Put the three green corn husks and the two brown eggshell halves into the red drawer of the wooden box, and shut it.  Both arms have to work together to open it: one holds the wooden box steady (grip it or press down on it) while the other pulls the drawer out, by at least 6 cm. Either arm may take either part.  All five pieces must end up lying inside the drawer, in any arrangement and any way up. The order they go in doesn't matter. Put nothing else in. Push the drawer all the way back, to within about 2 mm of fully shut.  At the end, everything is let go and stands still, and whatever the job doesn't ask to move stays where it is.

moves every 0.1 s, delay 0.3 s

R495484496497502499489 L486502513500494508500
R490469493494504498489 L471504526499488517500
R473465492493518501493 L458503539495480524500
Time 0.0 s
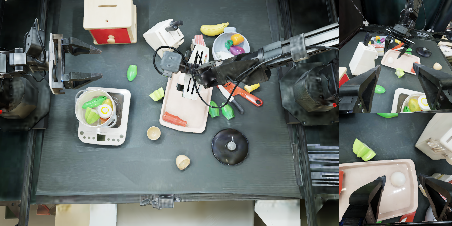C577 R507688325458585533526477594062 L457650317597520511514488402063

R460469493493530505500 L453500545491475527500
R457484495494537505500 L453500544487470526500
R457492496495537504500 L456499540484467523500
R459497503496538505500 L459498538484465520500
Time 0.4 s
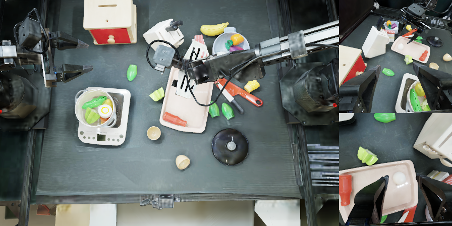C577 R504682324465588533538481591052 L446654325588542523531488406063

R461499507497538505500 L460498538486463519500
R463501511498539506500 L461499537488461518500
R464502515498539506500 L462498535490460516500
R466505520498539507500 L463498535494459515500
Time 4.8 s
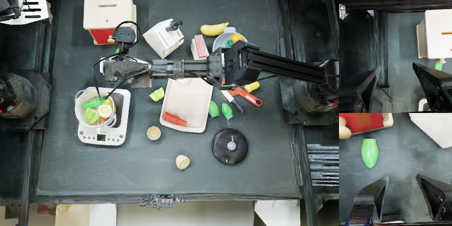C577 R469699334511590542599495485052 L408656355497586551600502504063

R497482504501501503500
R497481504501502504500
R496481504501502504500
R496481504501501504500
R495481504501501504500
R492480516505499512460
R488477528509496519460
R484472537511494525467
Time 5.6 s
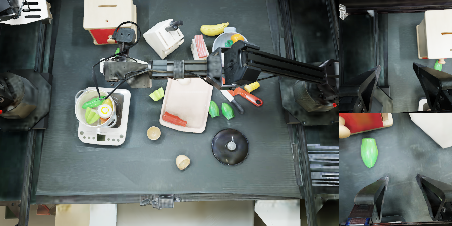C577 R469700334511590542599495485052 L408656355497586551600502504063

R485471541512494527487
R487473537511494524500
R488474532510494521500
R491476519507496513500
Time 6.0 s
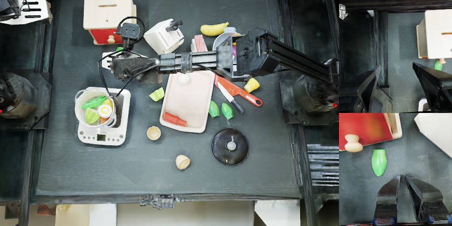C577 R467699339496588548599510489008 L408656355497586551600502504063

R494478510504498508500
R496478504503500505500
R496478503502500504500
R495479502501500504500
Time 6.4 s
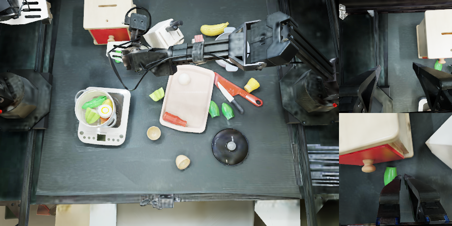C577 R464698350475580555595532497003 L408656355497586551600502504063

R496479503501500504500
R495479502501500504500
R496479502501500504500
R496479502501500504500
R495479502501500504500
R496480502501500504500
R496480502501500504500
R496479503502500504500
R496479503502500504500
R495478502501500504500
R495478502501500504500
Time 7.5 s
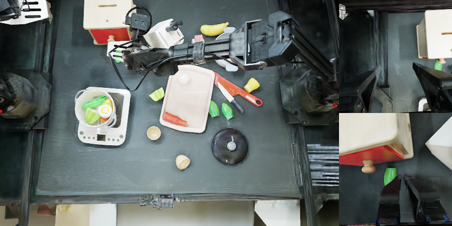C577 R464698350474579555594533497003 L408656355497586551600502504063

R495478502501501504500
R495478502501500504500
R495478502501500504500
R494478502501500504500
R494478503501500504500
R494478502501500504500
R494478503502500504500
R494478503502500504500
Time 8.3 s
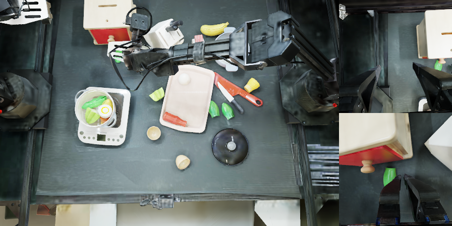C577 R464698350474579555594533497003 L408656355497586551600502504063

R494478502502500504500
R494478502501500504500
R494478503501500504500
R493487504501500504500 L500500500500500500489
R492495505501500504500 L500500500500500500489
R493501505502500504500 L500500500500500500493
R495507505502500503500
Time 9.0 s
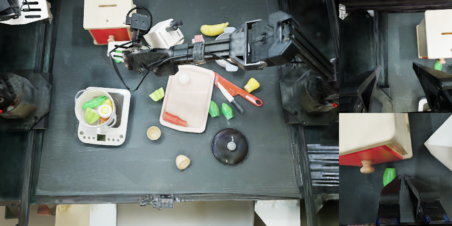C577 R464698350474579555594533497003 L408656355497586551600502504061

R495504505501500503500
R497504504
R498501504
R498500504
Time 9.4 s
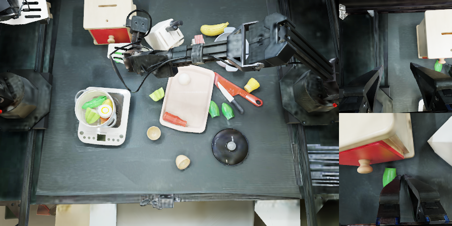C577 R463701350473579556594535497003 L408656355497586551600502504052

R494500502
R490500501
R487500498
R484500496
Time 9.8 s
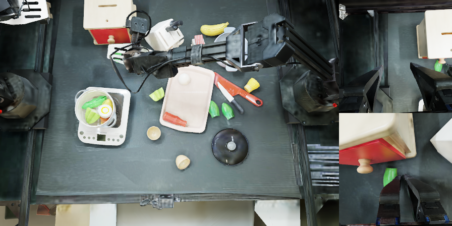C577 R462702351471578556593536498003 L408656355497586551600502504052

R483500496
R482500493
R482500491
R483500491
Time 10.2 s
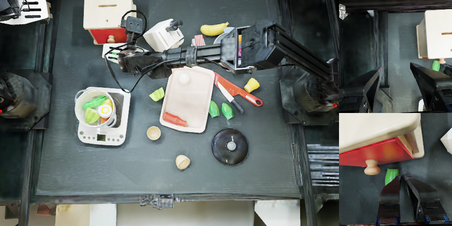C577 R458702351472578557593536497003 L408656355497586551600502504052

R488500491
R493500492
R496494493
R497489493
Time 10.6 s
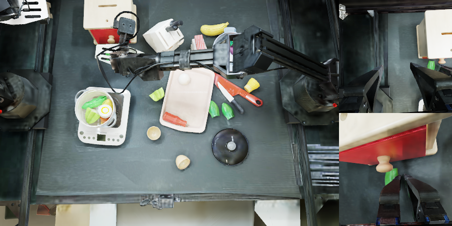C577 R453702350472577557593536496003 L408656355497586551600502504052

R502476490499498500500
R506462487499496499500
R521456474498491496500 L516501495
R533452464497487495500 L532502490
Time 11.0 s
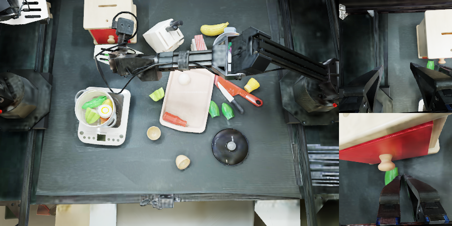C577 R452702350473578557593536496003 L408656355497586551600502504052

R540454458496484494500 L549511484500501500500
R543458456496484493500 L555520482500500500500
R545461456496484492500 L551534483
R545461457497484492500 L545544486500501500500
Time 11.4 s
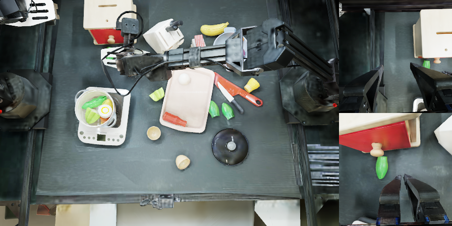C577 R461696343476582552596527503002 L412656354496586551600501506052

R546462457498484492500 L538552488
R547463458499484491500 L532556489499501500500
R546465459499485491500 L528554489
R544466461499485491500 L525549489500500501500
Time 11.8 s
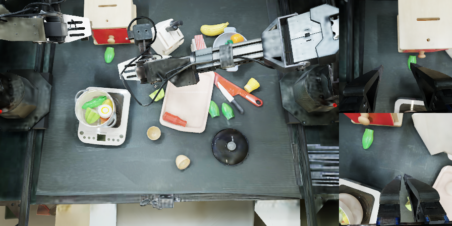C577 R479685327478588542596513523002 L432669348496586551600500507052

R535473469499489494500 L520537491
R526478476499492496500 L518525493
R514485488500495498500 L512512496
R506489495 L506503498
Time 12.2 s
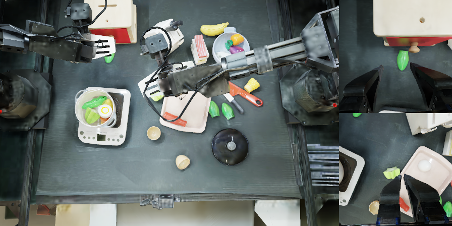C577 R494677315482591537592502539002 L441685346496586551600500508052

R501492499
R500492500
R499491499
R499491499
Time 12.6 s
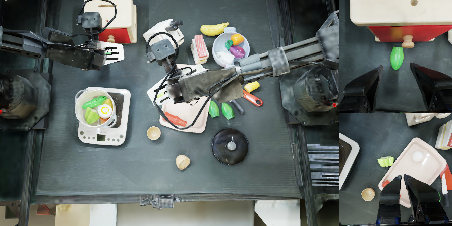C577 R501673309484592536589498546002 L446692344496586551600501507052

R499491499
R499491499
R499491499
R499492499
R499494499
R499494499
R499494499
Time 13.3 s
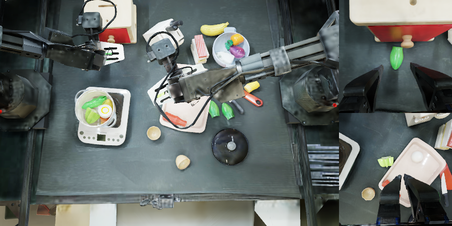C577 R501673309484592536589498546002 L446692344496586551600501507052

R499494499
R499494499
R499494499
R499496500
R499497501
hold
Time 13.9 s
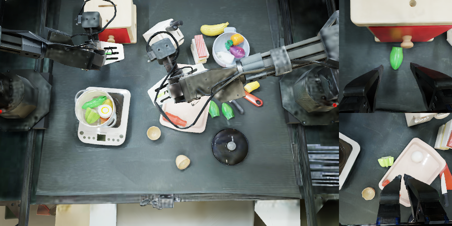C577 R501672309484592536589498546002 L446691344496586551600500507052

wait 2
L500504506506502500500
L500507513513503500500
L500512514511503501500
L500515513506503502500
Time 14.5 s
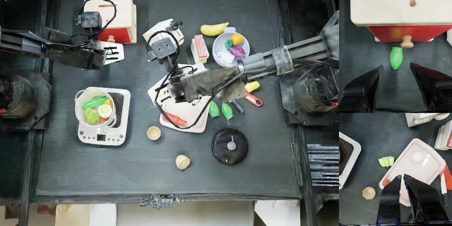C577 R501671309483592536589499546002 L446691344496586551600500507052

L498518513
L497519516
L496519513
L496518508
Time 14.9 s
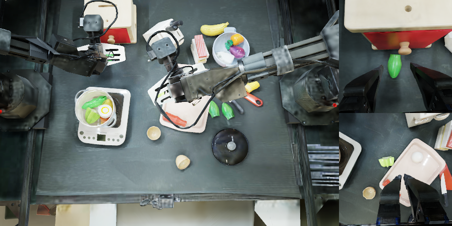C577 R501671309483592536589499546002 L447694348499579561600498504052

L496515504
L496514503
L496509503
L496506503
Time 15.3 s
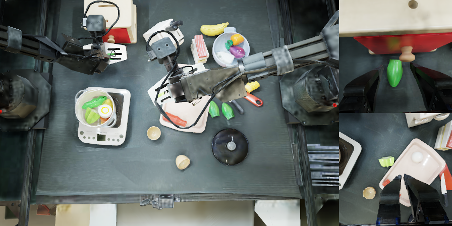C577 R501671309483592536589499546002 L447699351499579562600498503052

L495504502
L495504502
L495504502
L496504502
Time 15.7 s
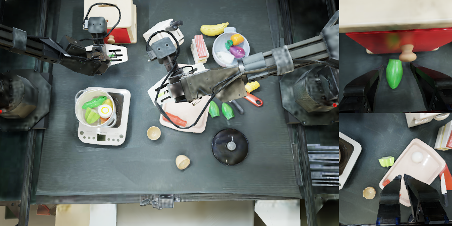C577 R501671309483592536589499546002 L447701352499579562600499503052

L496503502
L496503502
L496503502
L496503502
L496503502
L497503502
L497502501
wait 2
L499503500
L499505500
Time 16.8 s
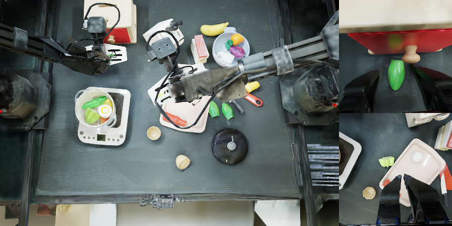C577 R501671309483592536589499546002 L447702352498579561600500504052

L499505500
L499505499
L498505499
L498504499
L498504499
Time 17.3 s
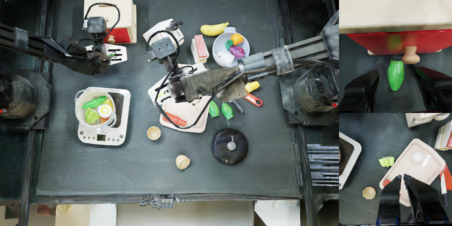C577 R501671309483592536589499546002 L447702352498578562600499504052

L498504499
L498504499
L498504499
L498504499
L498504499499499501495
L498504499499499501495
L497505499499499501492
L497505499499499501492
L497504499499500501492
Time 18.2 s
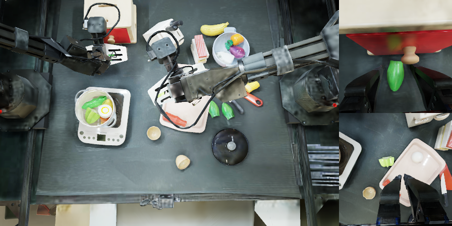C577 R501671309483592536589499546002 L447702352499578562600498504049

L497504499499499501492
L496504499499499501492
L496504499499499502492
L496504499499499502492
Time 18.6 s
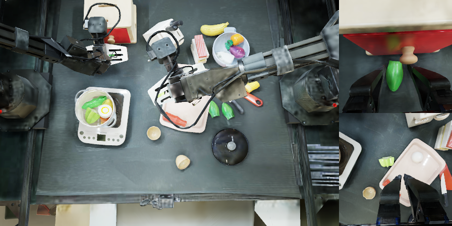C577 R501671309483592536589499546002 L448702352500578562600498503040

L496505499499499502492
L496504499499499501492
L495504499499499502492
L495504499499499502495
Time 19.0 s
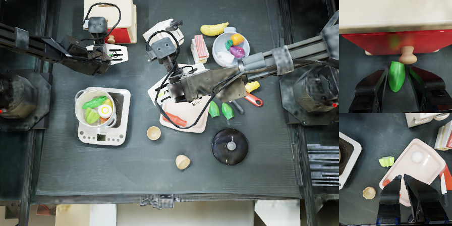C577 R501671309483592536589499546002 L448702352500578562600498503031

L495504499499499502495
L495504499499499501506
L495504499
L496504499
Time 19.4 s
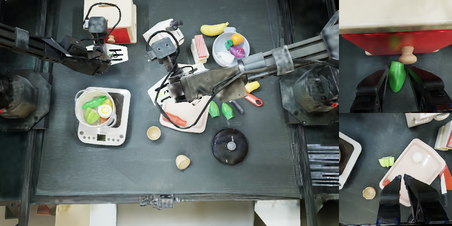C577 R501671309483592536589499546002 L448702352500578562600498503029

L495504499
L495505499
L495504499
L496504499
L495504499
L496504499
L495504499
R500501500500500500540 L495495490
R500500499500500501540 L496485480
R500500500500500500528 L497469473
R500500500500500500509 L502455472499500500506
L502441477
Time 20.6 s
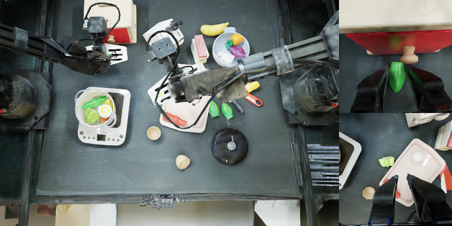C577 R501671309483592536589499546025 L447702351498579562600499505027

L500500500500500500506
L500500500
L499503500499501501506
L500492498
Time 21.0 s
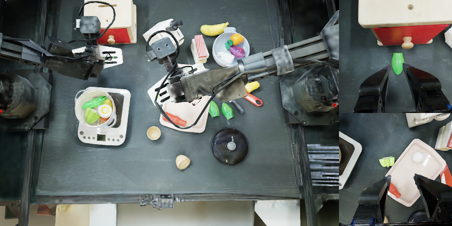C577 R501671309482592536589499546043 L446689344496579561600501505022

L502495498500500500506
L504496498
L505496498500500499506
L505496498
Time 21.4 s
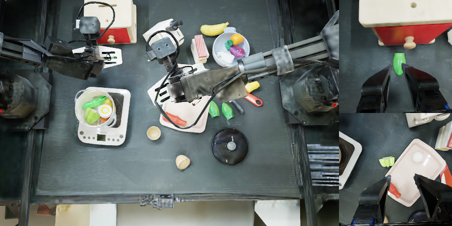C577 R501671309482592536589499546043 L444691344495579561600503505018

L505496499500501498506
L506496499
L506496499500501498506
L505497498
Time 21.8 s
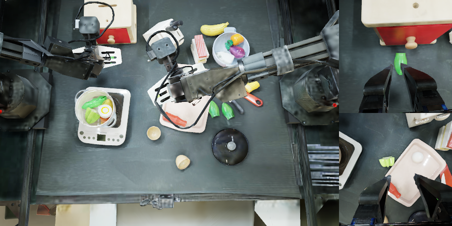C577 R501671309482592536589499546043 L444691344494579561600503506014

L505496498500501499506
L505496499
L505496499500501499506
L506496498
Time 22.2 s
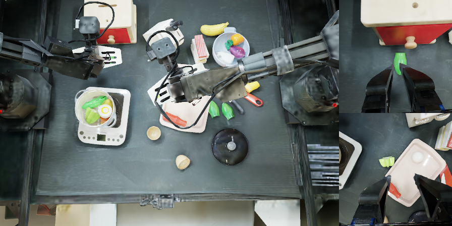C577 R501671309482592536589499546043 L444691344494579560600503505010

L506496498500501498506
L506496499
L506496499500501498506
L506496498
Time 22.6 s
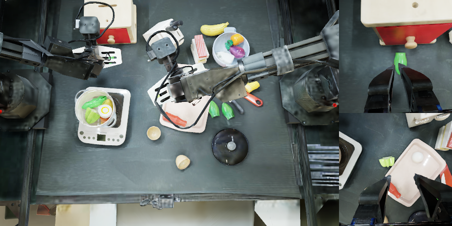C577 R501671309482592536589499546043 L444691344494579560600503505005

L506496498501501498506
L505507498494507497540
L504518499487512496540
L502515500489510496539
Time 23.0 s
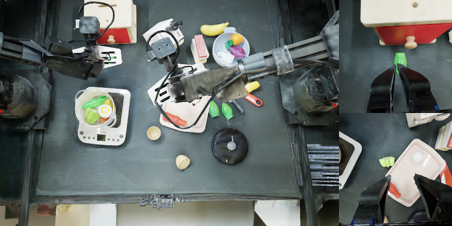C577 R501671309482592536589499546043 L444691344494579560600503505001

L501506501494503497520
L503500498498501499508
L503498498
L503498499
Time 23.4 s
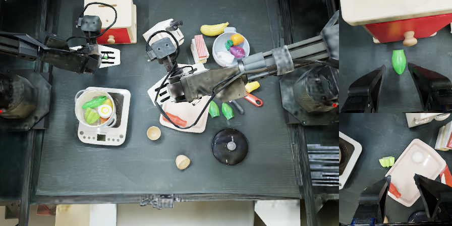C577 R501671309482592536589499546043 L444695344502585552600500495047

L503498499
L503498499
L503498499
L503498499
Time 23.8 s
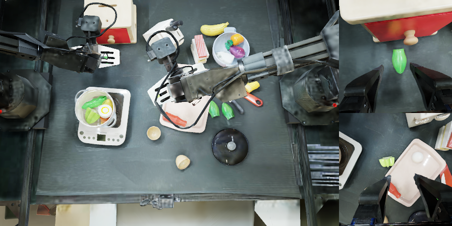C577 R501671309482592536589499546043 L444696344502586551600500495051

L503498499
L503498499
L503498500
L503498500
L503498500
L503498500
L503498500
L503498500
L503498500
L502498500
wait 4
L504500501495494500500
L506501503490488500500
L503507509492489500500
L499513513496493501500
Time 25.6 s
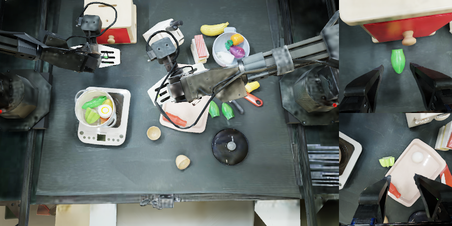C577 R501671309482592536589499546043 L445695344503586550600499495051

L498517513
L499518514
L499518512
L499517508
